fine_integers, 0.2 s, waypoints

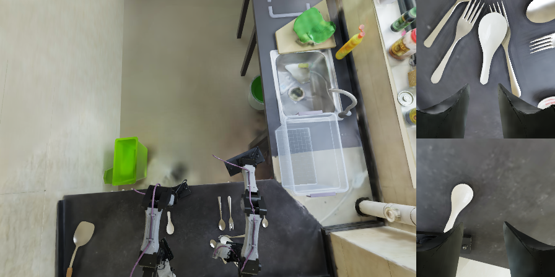R 203 -349 133, 22 2 -98, 13 -99 0, 49. L 379 -21 97, -16 -32 -93, -81 58 -6, 34. Camera -5 -1 1348, -16 7 -99, 41 91 0
20298,-34905,13250,-31069,-1963,-3422,4851,37915,-2114,9679,12834,-25245,3068,3353

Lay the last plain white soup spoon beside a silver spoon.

20298,-34905,13249,-31069,-1963,-3422,4904,38688,-1681,9417,11718,-25617,3089,3400
